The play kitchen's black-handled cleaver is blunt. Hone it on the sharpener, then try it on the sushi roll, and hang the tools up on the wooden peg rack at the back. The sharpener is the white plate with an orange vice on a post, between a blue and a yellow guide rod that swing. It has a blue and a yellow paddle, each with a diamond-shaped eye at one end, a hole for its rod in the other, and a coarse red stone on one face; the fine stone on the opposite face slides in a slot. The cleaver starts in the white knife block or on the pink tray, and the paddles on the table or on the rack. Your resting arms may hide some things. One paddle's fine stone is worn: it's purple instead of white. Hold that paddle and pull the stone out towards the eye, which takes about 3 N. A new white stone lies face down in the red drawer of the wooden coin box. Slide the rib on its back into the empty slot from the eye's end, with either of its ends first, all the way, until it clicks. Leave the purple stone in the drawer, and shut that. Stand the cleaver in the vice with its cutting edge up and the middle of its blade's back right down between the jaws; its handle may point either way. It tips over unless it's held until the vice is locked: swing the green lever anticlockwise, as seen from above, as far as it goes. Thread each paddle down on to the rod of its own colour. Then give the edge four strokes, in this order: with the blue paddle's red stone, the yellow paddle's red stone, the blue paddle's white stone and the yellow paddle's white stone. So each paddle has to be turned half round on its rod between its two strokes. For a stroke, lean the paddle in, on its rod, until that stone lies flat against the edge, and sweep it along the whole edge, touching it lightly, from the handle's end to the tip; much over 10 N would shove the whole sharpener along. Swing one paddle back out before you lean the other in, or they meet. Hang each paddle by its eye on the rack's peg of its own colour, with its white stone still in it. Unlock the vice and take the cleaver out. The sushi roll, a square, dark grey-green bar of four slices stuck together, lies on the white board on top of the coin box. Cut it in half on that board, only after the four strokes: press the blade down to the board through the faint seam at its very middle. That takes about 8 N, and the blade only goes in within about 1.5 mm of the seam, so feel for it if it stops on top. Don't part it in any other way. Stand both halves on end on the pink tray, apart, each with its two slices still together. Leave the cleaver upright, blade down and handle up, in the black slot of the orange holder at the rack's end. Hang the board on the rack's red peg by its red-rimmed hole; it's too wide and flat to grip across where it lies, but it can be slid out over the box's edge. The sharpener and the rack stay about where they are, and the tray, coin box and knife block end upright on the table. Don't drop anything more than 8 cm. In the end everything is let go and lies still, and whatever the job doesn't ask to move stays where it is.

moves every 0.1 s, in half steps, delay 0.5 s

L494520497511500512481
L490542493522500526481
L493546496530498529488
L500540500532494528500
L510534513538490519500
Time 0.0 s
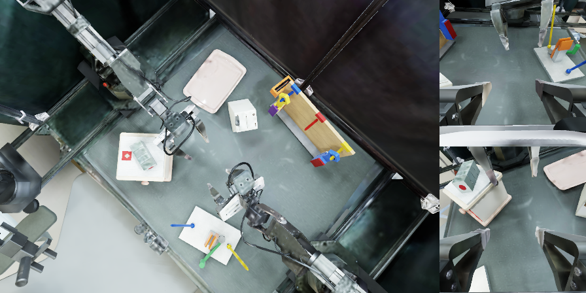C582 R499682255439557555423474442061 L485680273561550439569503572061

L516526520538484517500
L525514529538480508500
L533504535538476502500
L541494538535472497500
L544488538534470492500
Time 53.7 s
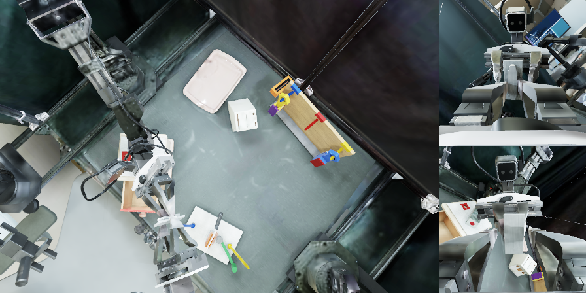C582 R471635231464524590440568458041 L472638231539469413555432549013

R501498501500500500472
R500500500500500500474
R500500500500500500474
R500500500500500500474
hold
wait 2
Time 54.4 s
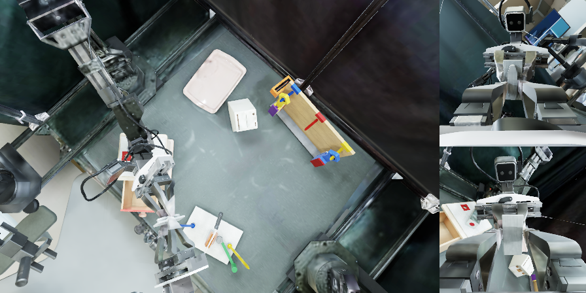C582 R471634231464524590440568458026 L472638231539469413555432549013

hold
L499498501500500500514
L500500500500500500512
L500498500500500500510
hold
R501498501
R501498501
L491508514
L487514527
L482514533
L487506527
L489506524
L491506522
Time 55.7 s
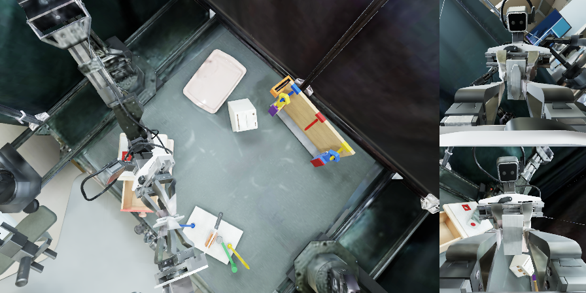C582 R471635231463524590440568457026 L472637231539469414555433549023

L492508524
L491506522
L492506521
L492506521
L494504520
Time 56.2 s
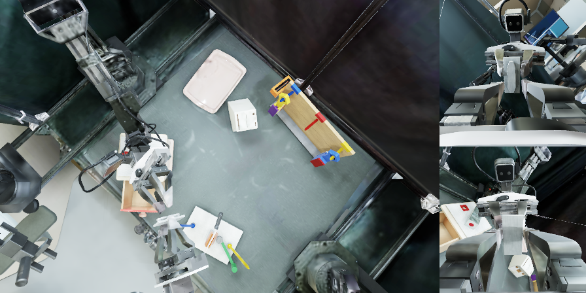C582 R471634231464523590439568458026 L469640236539470413555432548024

L495504515
L498504510
L500502508
L501502507
L501502507
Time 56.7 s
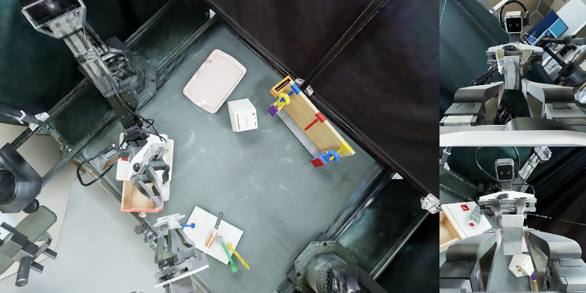C582 R471634231464523590439568458026 L467641239539469413555432548024

L500502506
L503502506
L504504504
hold
hold
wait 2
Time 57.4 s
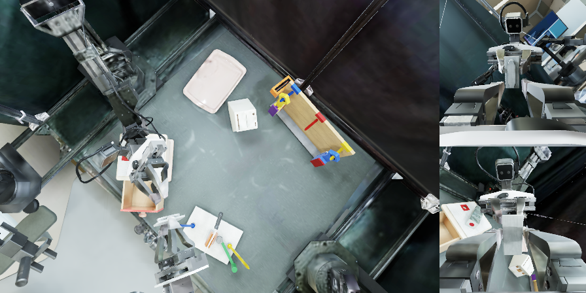C582 R471634231464524590439568458026 L467641240538469413555432548024

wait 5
R516504479496500498490
R531508457492500497490
R543530464480500494490
R550548480472500491490
R545550498473502492490
R545556507470502492490
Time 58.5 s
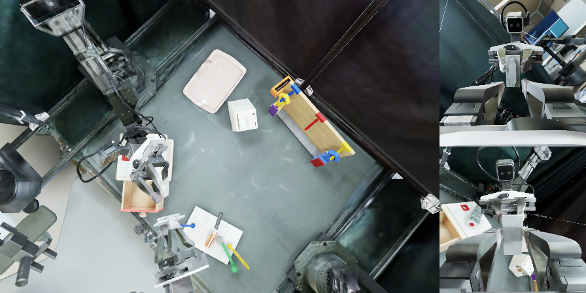C582 R471635231464524590439568458026 L467641241539469413555432549024

R549560511469502491490
R545554510473502492490
R546556508470502492490
R548562507469502491490
R542554507472502494490
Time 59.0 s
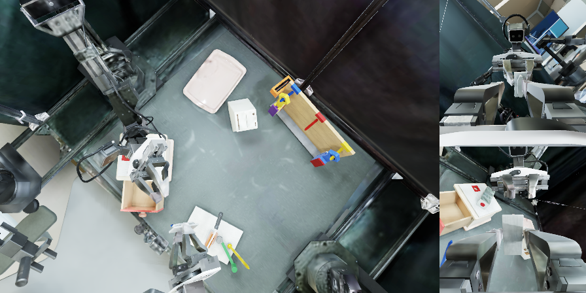C582 R479644227466539586443564448026 L467641241539469413555432549024

R545558507470502492490
R547562505468502492490
R541556505472502494490
R544556505472502494490
R545564504468502492490
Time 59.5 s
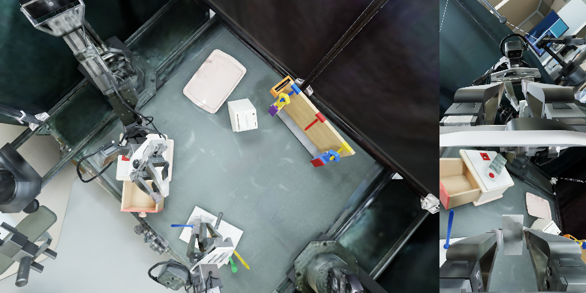C582 R487657229472559575446555436026 L467641241539469413555432549024

R541556505470502492490
R542558504470504492490
R544564503468502492490
R541560502472502494490
R542566504470504492490
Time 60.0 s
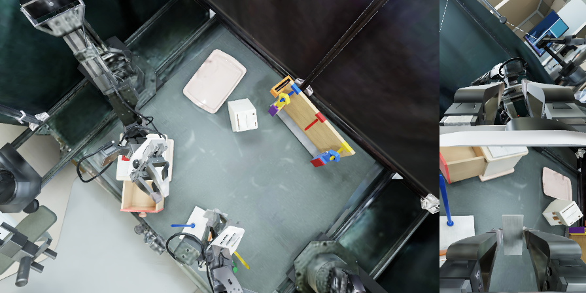C582 R496670230477576561449544426026 L467641241539469413555432549024

R542574501468502489490
R540566501470502492490
R541568502468504492490
R542572501466504491490
R540566501470504492490
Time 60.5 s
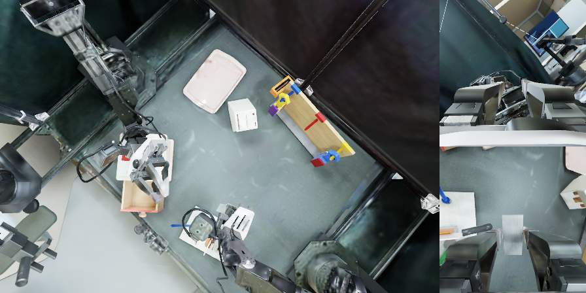C582 R505683232484589543450530419026 L467641241539469413555432549024

R541566500469504491490
R542570498466502491490
R540564498469504491490
R534560498475504494490
R524554496480504497490
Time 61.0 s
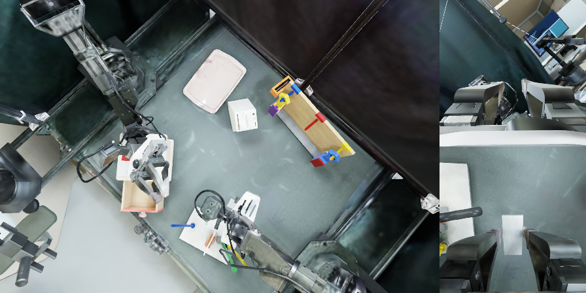C582 R514697234492597523451516414026 L467641241539469413555432549024

R520550495484502498490
R517542495487502498490
R510536493492502500490
R507532493
R503528492
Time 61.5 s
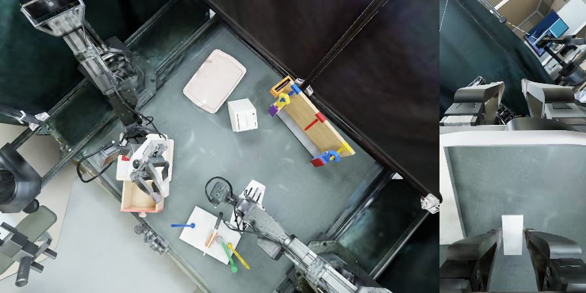C582 R521708235498600506450504413026 L467641240539469413555432549024

R504524493
R504524493
R504524493
R506522492
R504516493
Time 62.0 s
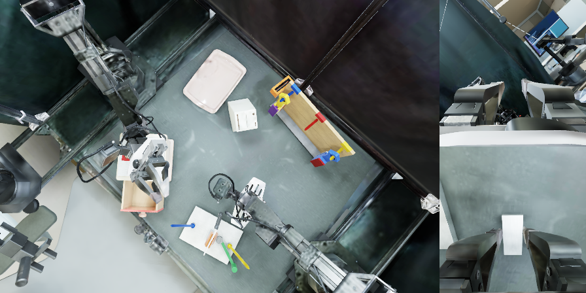C582 R522715235499600501449500414026 L467641240539469413555432549024

R504510493
R504508493
R506506492
R504506493
R506504494
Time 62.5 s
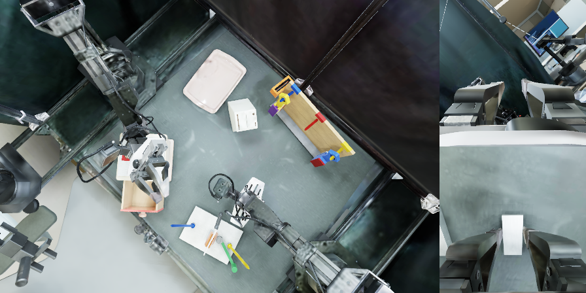C582 R522719235499600501449500414026 L467641240539469413555432549024

R503504494
R504504496
R504504496
R504504496499500499516
R503504494499500499516
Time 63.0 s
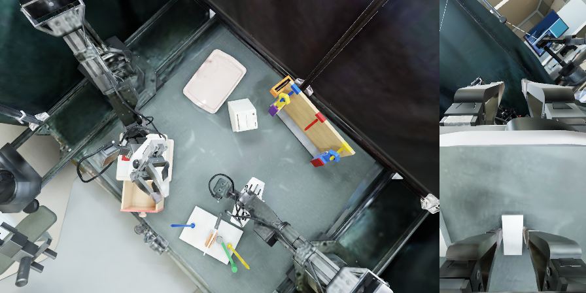C582 R522719235498600500449499414026 L467641240539469413555432549024

R504504496499500499514
hold
hold
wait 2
R501470501
R503442503
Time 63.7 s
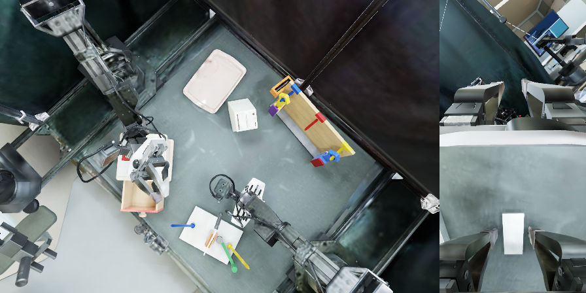C582 R523720235499600500449499414041 L467641240539469413555432549024

R507418521507486499492
R512406541513472496492
R517416556516462493495
R518426566516460491500
R514438575517462489500
R509444582516462488500
R504460560512474492500
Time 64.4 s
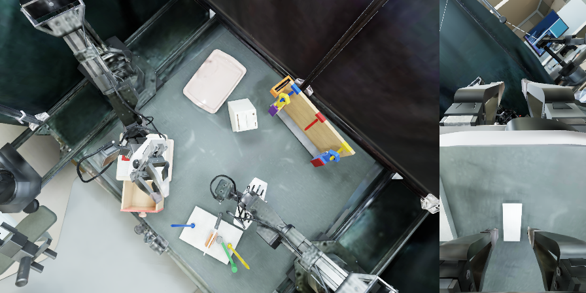C582 R525711236502600500457501410034 L467641240539469413555432549024

R504470562510476490500
R505470572510472488500
R505474564509478489500
R507476568509478486500
R507474577510474485500
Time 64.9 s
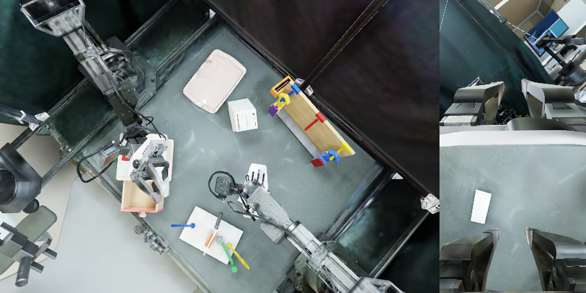C582 R529700250510599511485513402034 L467641240539469413555432549024

R504476568509478486500
R508476572510478485500
R511476578508474482500
R509476571507478485500
R515474574508480482500
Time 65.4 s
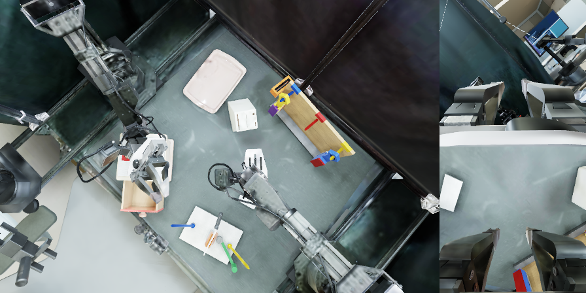C582 R530697261516597518504517402034 L467641240539469413555432549024

R515470580509476480500
R514472570508480482500
R518472571506480480500
R521470577506478478500
R521470568506482480500
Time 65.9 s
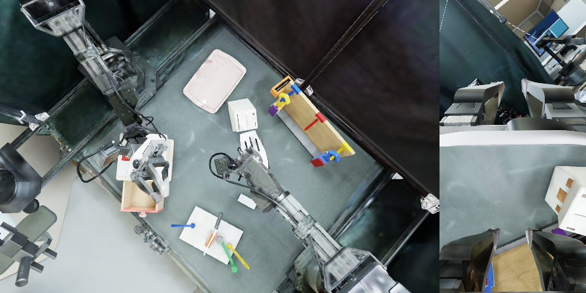C582 R532694276524594525524519405034 L467641240539469413555432549024

R524468569506482480500
R524466566505482479500
R524468563505484479500
R516474543505490487500
R515474536503492489500
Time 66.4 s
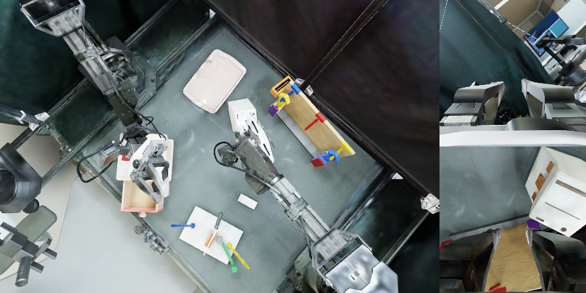C582 R536691290534588533544516412034 L467641240539469413555432549024

R512472533503492489500
R515472533503494489500
R515472530504494490500
R512476524504496493500
R511476523504496493500
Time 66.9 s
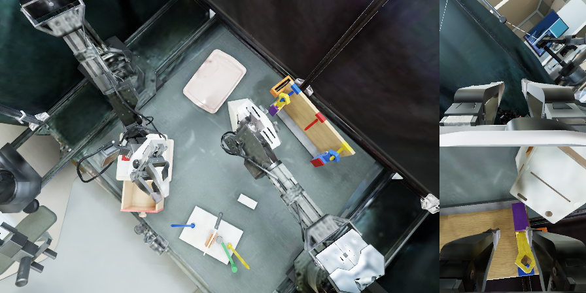C582 R540688301541583538556510418034 L467641240539469413555432549024

R509476521504496493500
R509476521504496493500
R509476519503496494500
R508478514
R504480510
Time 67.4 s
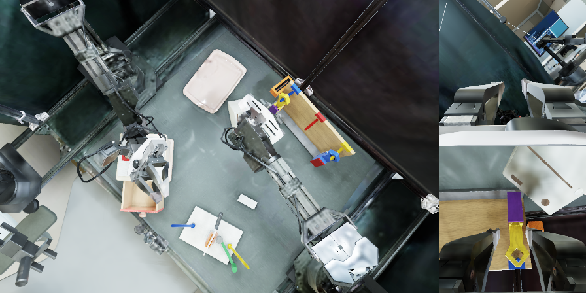C582 R542687306545580540561505421034 L467641240539469413555432549024

R503480509
R503478506
R503480506
R503478506
R501482504
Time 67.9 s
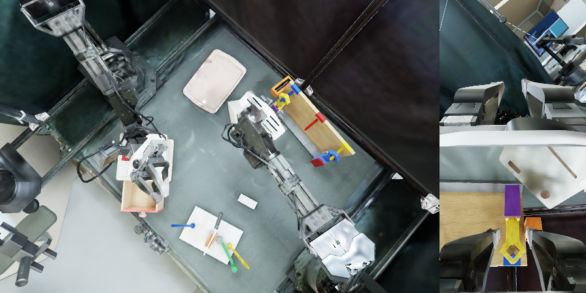C582 R544686309548578541563502423034 L467641240539469413555432549024

R501486504
R500488503
R501490501
R500492500
R500492500
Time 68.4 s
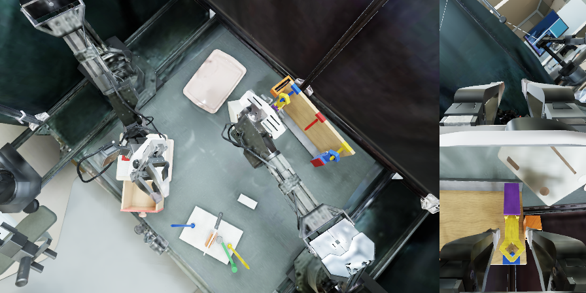C582 R544685309548577541563502423034 L467641240539469413555432549024

R499492499
R499494499
hold
hold
hold
hold
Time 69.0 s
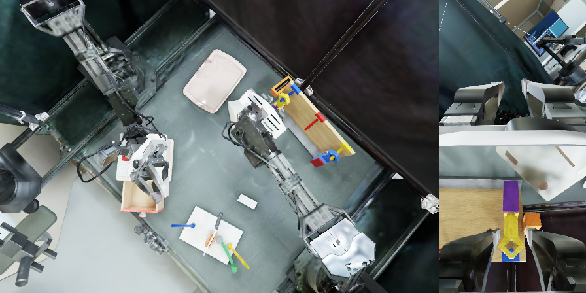C582 R544684310548577542563503423034 L467641240539469413555432549024

R508514506
R517522512
R518524513
R520528512499502499500
R518534510
R517538509
R514540506
R514540506
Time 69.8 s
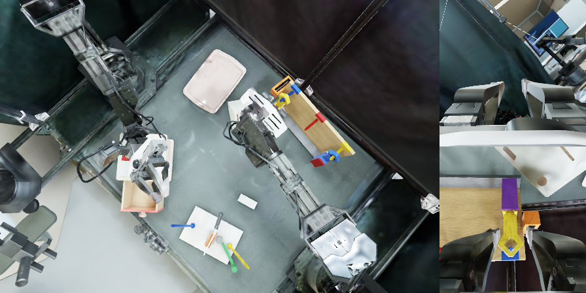C582 R545684311547577543564504423034 L467641240539469413555432549024

R513540505
R514542506
R515542507
R513540505
R510536502
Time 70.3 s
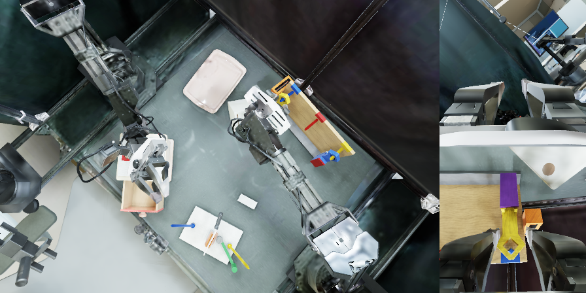C582 R547685313547577544564505423034 L467641240539469413555432549024

R507532499
R506532497
R506528500
R504528499
R504522499
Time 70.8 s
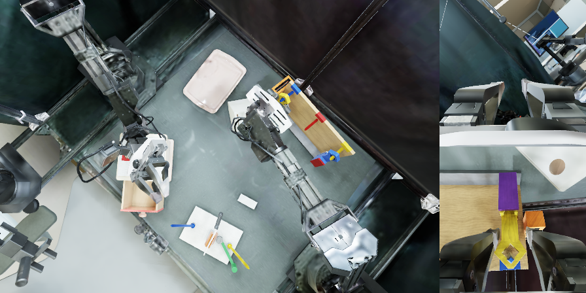C582 R549688314547577544564505423034 L467641240539469413555432549024

R504512499
R503506500
R503506500
R503506500
R503504500
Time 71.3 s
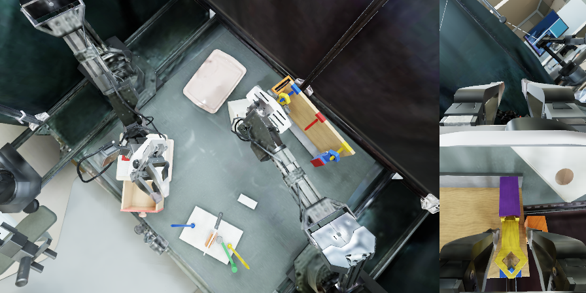C582 R549691314547577543563504423034 L467641240539469413555432549024

R503504500500502500466
R500498500500502500466
R496498498500500500479
R494498500501500501479
R494498500501500501479
R496498498
R496498498
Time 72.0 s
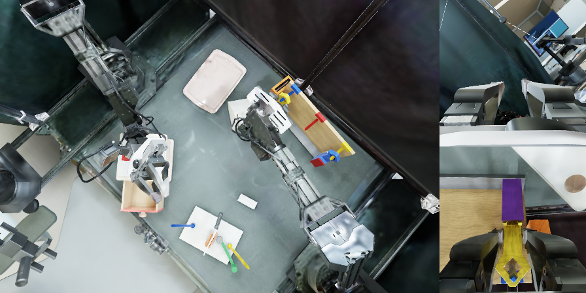C582 R550692314548577542563503422022 L467641240539469413555432549024

R496498498
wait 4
R488492490
R476484481
R456480465
R438476452
R456468439
R485462432
R502452429508498512490
R505448429515498519490
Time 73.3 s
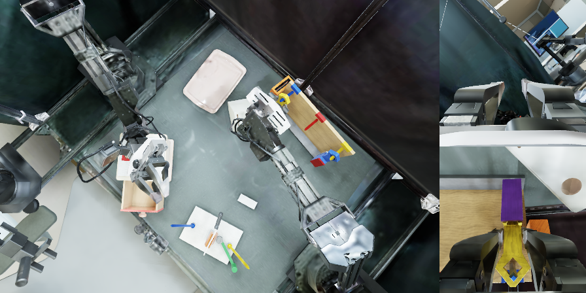C582 R549692313549577542562503422022 L467641240539469413555432549024

R496450429516496523490
R491460423516496526490
R492468419515496527490
R495472419515496527490
R497482448509496519490
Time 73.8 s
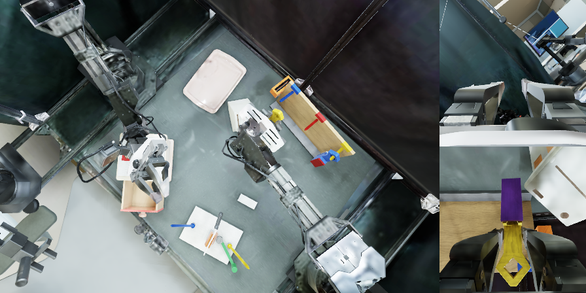C582 R544688299546578542562505421022 L467641240539469413555432549024

R493490446511498523490
R493500435511500531490
R489498445511498529490
R479504449509498533490
R474512450508500537490
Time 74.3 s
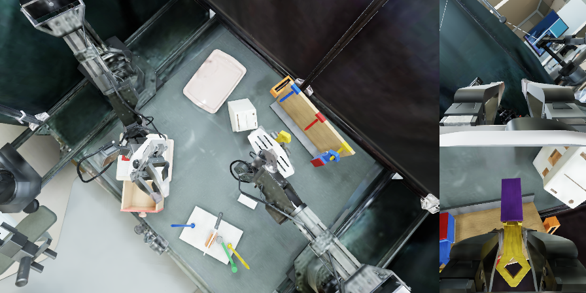C582 R544681282531580551560525424022 L467641240539469413555432549024

R463514452507500543490
R456514459507500545490
R450512470506500547490
R448510477504502548490
R444504484502502548490
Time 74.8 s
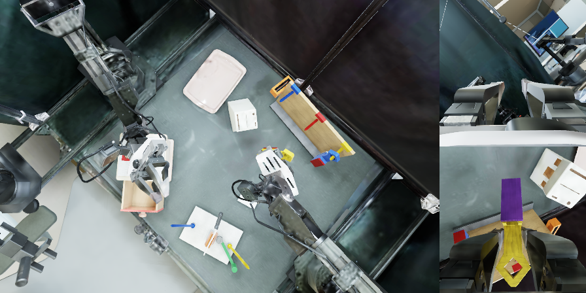C582 R542681270514582556551543426022 L467641240539469413555432549024

R442500489502504548490
R442498494502506548490
R442496497502506548490
R442490500502504548490
R441484501500504550490
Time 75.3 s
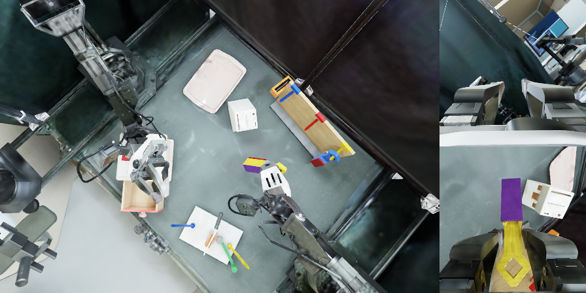C582 R534683262487579560532560427022 L467641240539469413555432549024

R445482503499506548490
R449480504499508548490
R455478504497508547490
R456478506496506548490
R460476505496506548490
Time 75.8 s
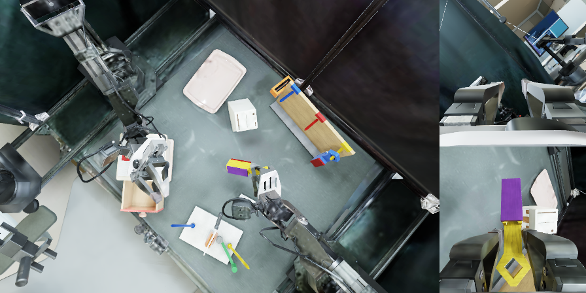C582 R521682261460568562504568427022 L467641240539469413555432549024

R464476506496506548490
R470474509495506547490
R473470509495508547490
R479468509495508547490
R480466508493508548490
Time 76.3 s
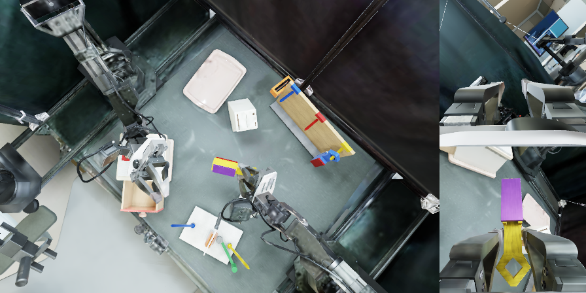C582 R512676260443553563479565427022 L467641240539469413555432549024

R483462508494506549490
R488462508496506548490
R496460510497506547490
R498458510496506548490
R504456510496506548490
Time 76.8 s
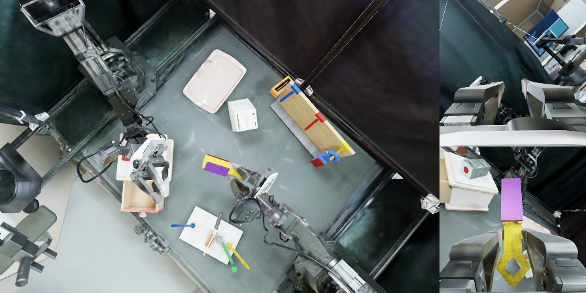C582 R506668260430532564455551426022 L467641240539469413555432549024

R510456510496504548490
R514458509497504547490 L518500525486500508519
R517456509500504547490 L536498549473500518519
R513472507499504531490 L533502543478500515511
R517474506499502531490 L536504546476500515500
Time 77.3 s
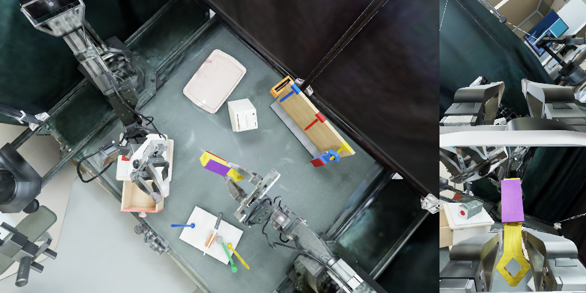C582 R504657260425507566439529427022 L467641240539469413555432549024

R521470505498502535490 L537506553471502519500
R518476508499502528490 L533504543478500515500
R511494509501504513490 L536504549477500516500
R507506510 L537506553471502519500
R503510509 L531506545478500515500
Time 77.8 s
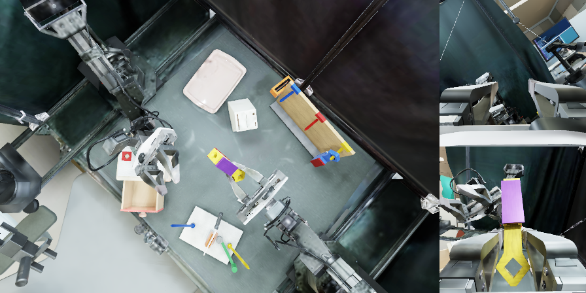C582 R506647260427484567432507427022 L472640247542461418560444557042

R500512508 L536506549477500516500
R500512508 L537506550471502519500
R500508506 L533508543478500515500
R501504504 L530506540481498512500
L527506535481500515500
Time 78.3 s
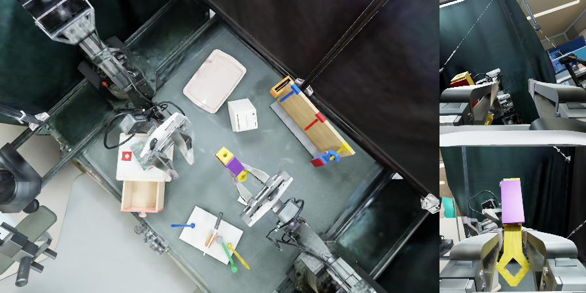C582 R509642260430474567431497427022 L480640257547451426567466565042

L530506535481500515500
L526506530484500512500
L521500516490500507500
L520496503496500504500
L517490495
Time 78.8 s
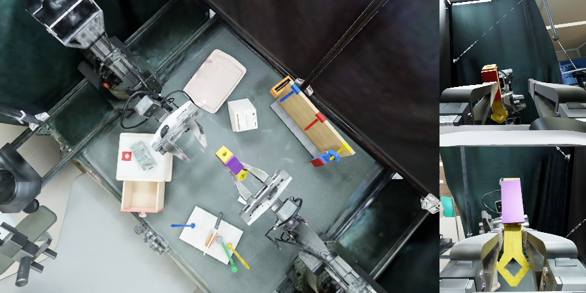C582 R509644260431474567431498428022 L487640266552445435571486569042

L517490495497500503500
L516488493
L516488493
L514486495497500500500
L509490497
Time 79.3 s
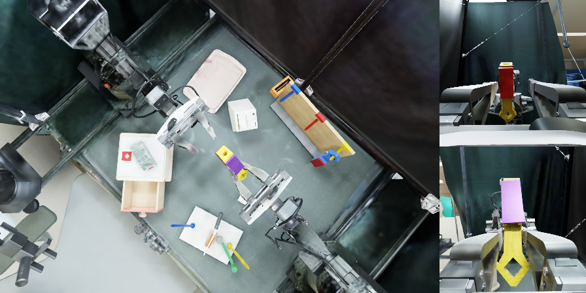C582 R509644261431474568431498428022 L492640271556443440572497570042

L506494497
L503496497
L501494499
L501496499
L501496499
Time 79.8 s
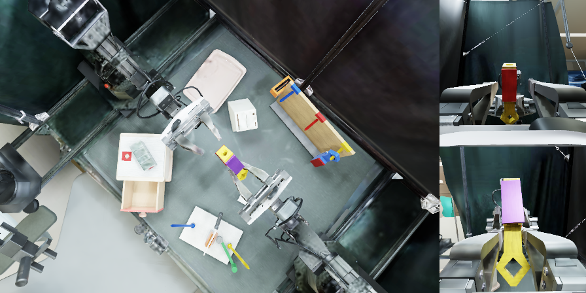C582 R509644261431474568431498428022 L495638270557443441572499570042

L501496499
hold
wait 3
L510492490506502503500
L520488481511504503500
L517484483508504503500
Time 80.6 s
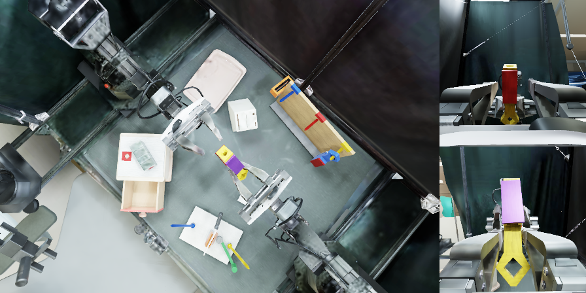C582 R509644261431474568431498428022 L495637269557442441572500570042

L515482486506502500500
L512480486503502500500
L512482486503502500500
L506484492
L509480489
L513474485
L509478486
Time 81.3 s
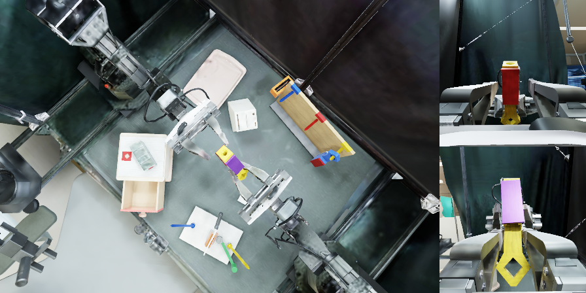C582 R509644261431474568431498428022 L499637266557448437573498568042

L503488492
L497496494
L496496496
L496498496
L496498496
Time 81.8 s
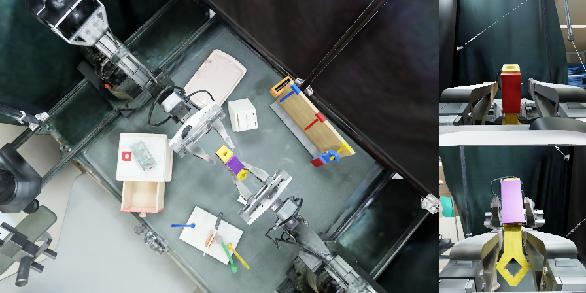C582 R509644261431474568431498428022 L502633263557449436573497568042

L496496496
L497498497
L497498497
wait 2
L499498499500500500460
L499500499500500500460
L500500500500500500471
L499500499501500499476
L499500499501500499476
L499500499501500499476
